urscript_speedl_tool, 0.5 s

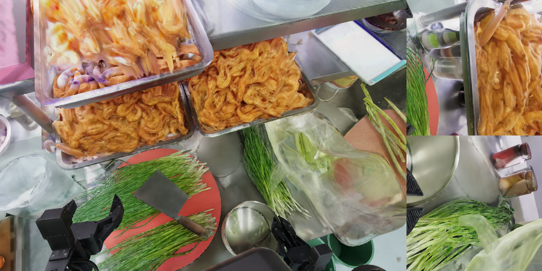R 254 922 129, -27 45 85, 96 20 20, 12. L -279 692 160, -9 57 82, 99 -2 13, 103. Camera 1029, 0 90 44, 100 0 0

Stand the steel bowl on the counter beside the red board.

speedl(in_tool([0.026, -0.008, -0.015, 0.00, -0.01, 0.00]), a=5) # right
rq_move(147) # right
speedl(in_tool([0.000, 0.000, 0.000, 0.00, 0.00, 0.00]), a=5) # left
rq_move(0) # left
